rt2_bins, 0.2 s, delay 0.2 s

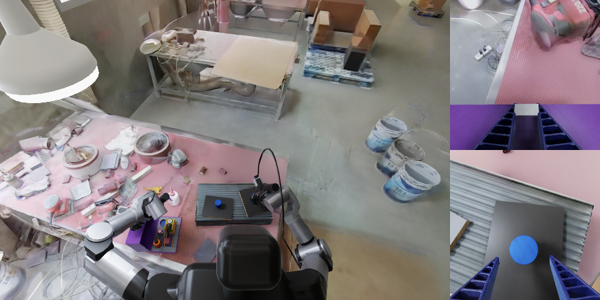R 506 -166 176, 53 21 -82, 37 -93 0, 62. L 368 502 158, 3 64 -77, 100 -5 0, 26. Camera -73 43 1234, 66 -3 -75, -2 -100 2

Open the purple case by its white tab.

0 130 129 125 128 128 128 102 128 128 128 128 128 128 208
